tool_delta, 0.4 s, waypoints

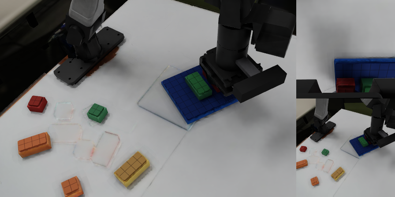R 81 577 497, -1 100 1, -91 -1 -42, 29. Camera 605, -10 79 61, 99 12 0

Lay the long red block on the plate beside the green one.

R500500500500500500514
